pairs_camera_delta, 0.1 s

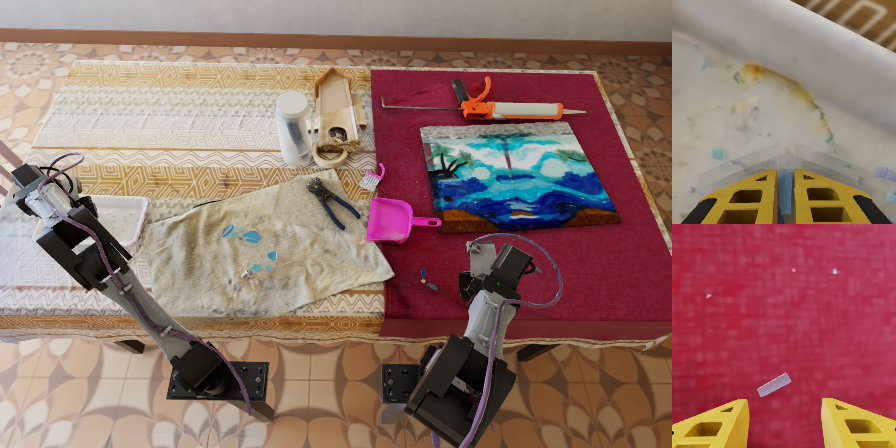R 330 135 957, 17 -1 99, 98 -7 -17, 33. L -659 -12 1085, -16 18 97, 91 -36 22, 4. Camera 955, 1 -50 -87

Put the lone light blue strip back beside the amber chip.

R: position x=+16 y=-8 z=-9 rotation rx=-8.4 ry=+8.3 rz=+28.8 grip=-1 | L: grip=-4
